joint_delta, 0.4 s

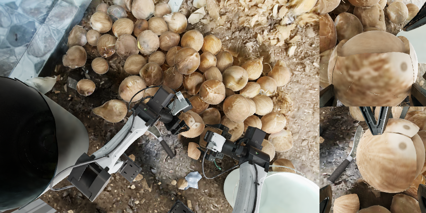R joints 12 108 82 -63 -50 -96, 317 -9 277, -14 75 -64, 96 27 10, 97. L joints 0 82 54 -36 41 5, 313 101 272, 32 -65 -69, -36 -76 55, 81. Camera 200 129 1099, 12 10 -99, 63 -78 0

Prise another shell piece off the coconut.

R518454448620514573501 L512507494486483313458
